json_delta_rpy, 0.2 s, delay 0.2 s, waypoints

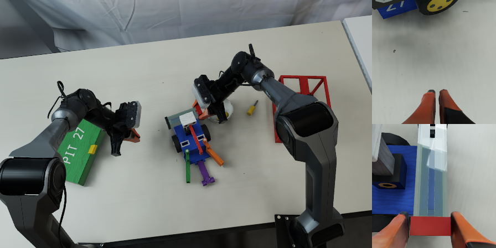R 380 -63 75, -14 58 -80, 97 24 0, 31. L 322 142 65, -16 -45 -88, -98 15 10, 0. Camera 9 -5 867, 39 -1 -92, -12 -99 -4

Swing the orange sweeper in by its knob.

{"right": {"position": {"x": -0.9, "y": -2.6, "z": 1.4}, "rotation": {"roll": -0.4, "pitch": -0.1, "yaw": 0.0}, "grip": 0.55}, "left": {"position": {"x": -40.0, "y": -54.0, "z": 35.1}, "rotation": {"roll": 2.5, "pitch": -10.6, "yaw": 12.7}, "grip": 0.37}}
